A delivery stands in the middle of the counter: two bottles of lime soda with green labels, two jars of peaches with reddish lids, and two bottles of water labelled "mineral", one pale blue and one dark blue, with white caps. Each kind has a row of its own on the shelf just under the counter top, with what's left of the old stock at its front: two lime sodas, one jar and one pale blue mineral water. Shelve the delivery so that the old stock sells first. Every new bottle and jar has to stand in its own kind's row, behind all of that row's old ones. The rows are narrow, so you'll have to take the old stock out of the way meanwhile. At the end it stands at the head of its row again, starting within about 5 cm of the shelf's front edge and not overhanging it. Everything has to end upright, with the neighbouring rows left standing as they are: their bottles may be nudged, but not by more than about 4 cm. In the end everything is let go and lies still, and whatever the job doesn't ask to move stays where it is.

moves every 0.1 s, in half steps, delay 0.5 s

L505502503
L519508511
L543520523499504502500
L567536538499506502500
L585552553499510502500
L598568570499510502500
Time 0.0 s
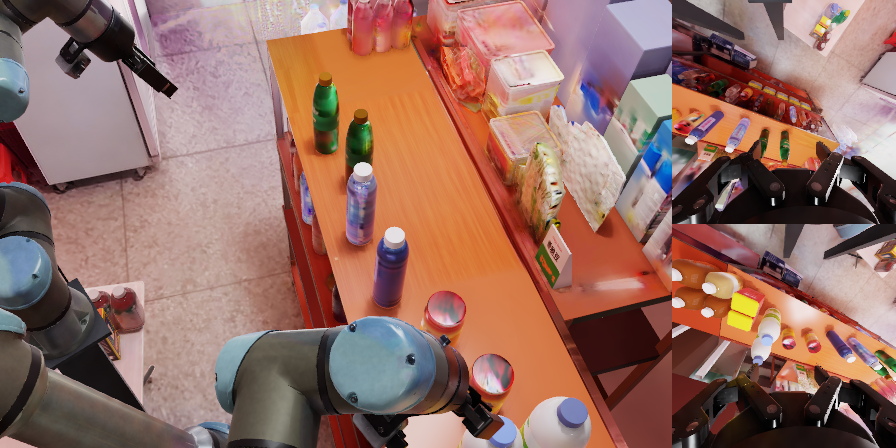C554 R535689323537587531437498578088 L420693464535590527437501578088

L605588584497512500500
L605610597497512500500
L600632608498514499500
L591654617499514502500
L578676622498514499500
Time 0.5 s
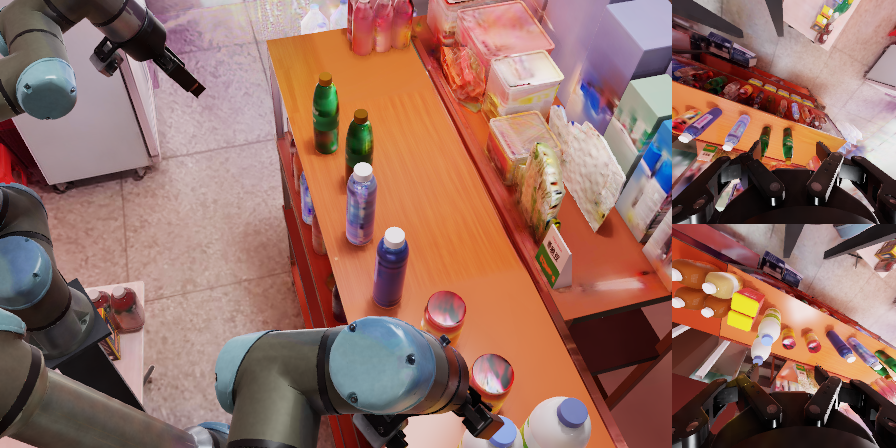C554 R535689323537587531437498578088 L433700472536590525441501581088

L558696622498514499500
L536712619501516496500
L512726611501516496500
L491730599501516496500
L468732583501514496500
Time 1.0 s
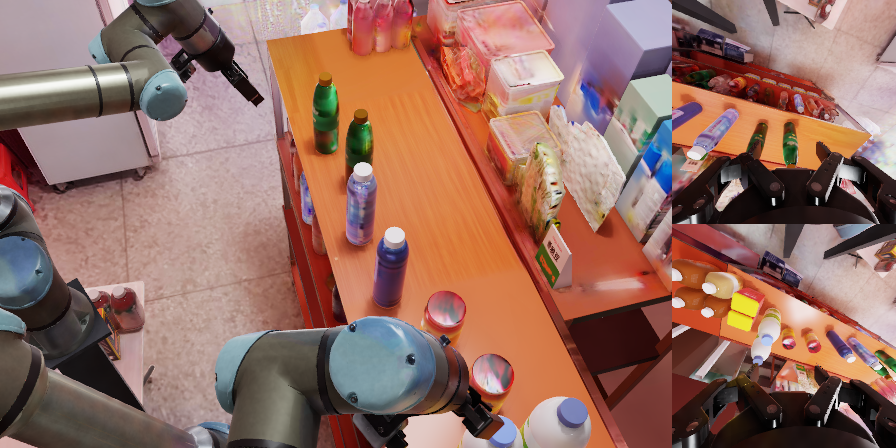C554 R535689323537587531437498578088 L456728495538590520450502586088

L452724567503514495500
L439716548505514493500
L429704528503514495500
L425684513503512495500
L427660502503510495500
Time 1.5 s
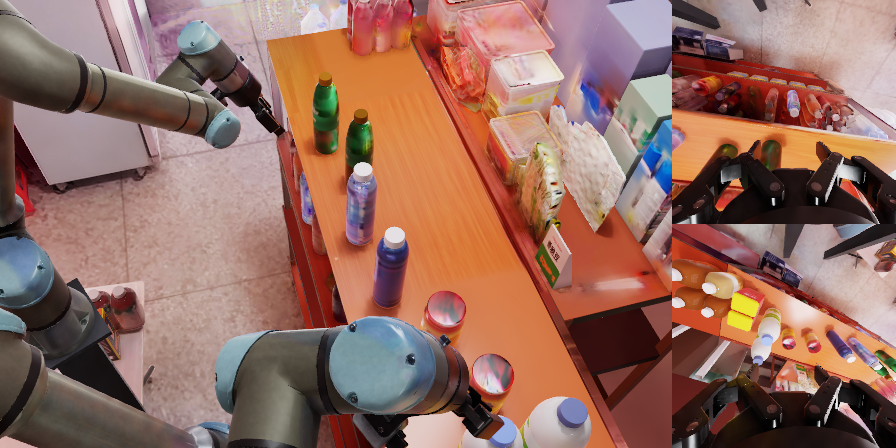C554 R535689323537587531437498578088 L461777521543589516461503592088

L433634494503508495500
L444606489503506495500
L456578489
L473548490
L486522495
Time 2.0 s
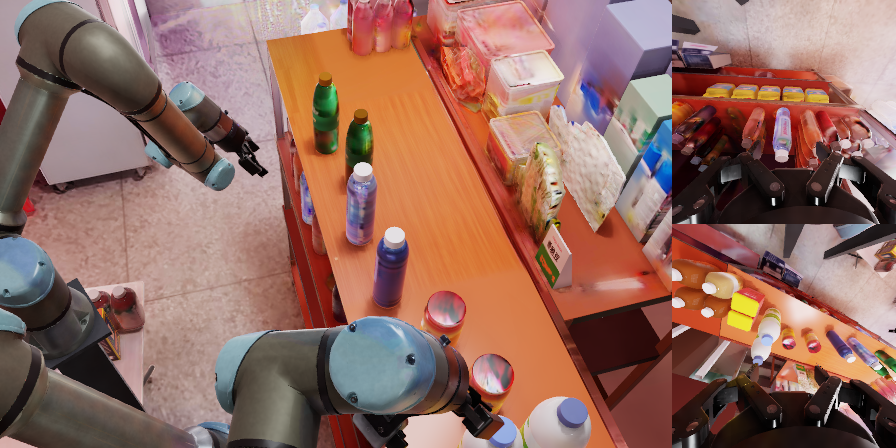C554 R535689323537587531437498578088 L446823529549586514470501596088

L497506498
hold
hold
hold
L507506507502500497500
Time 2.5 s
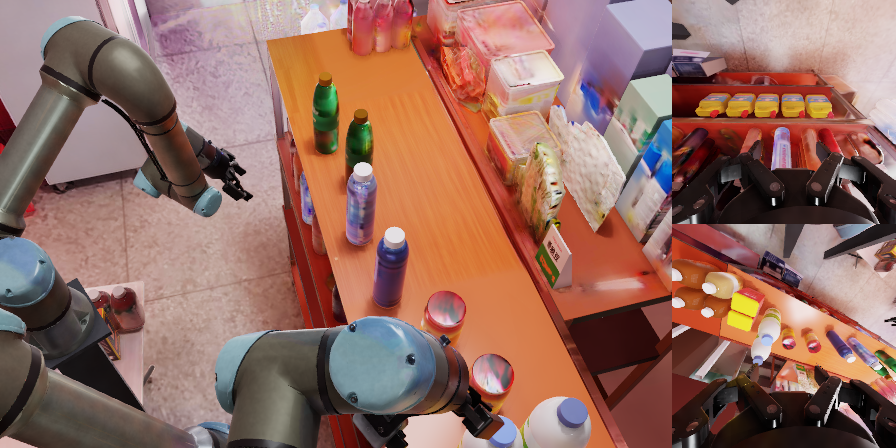C554 R535689323537587531437498578088 L436843527551585514474500596088

L529516525504498488500
L558530549507496476500
L583544566510492465500
L592554568514492456500
L587564554516494450500
L575570529515498447500
L555574502514500446500
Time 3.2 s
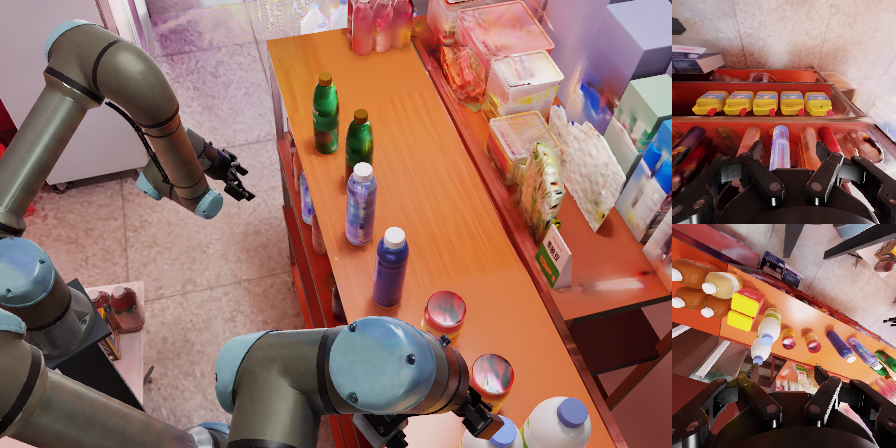C554 R535689323537587531437498578088 L439845530555582516473500596088

L533570474513504450500
L512566452512506455500
L497558442511508464500
L489548443508508471500
L489530460504506483500
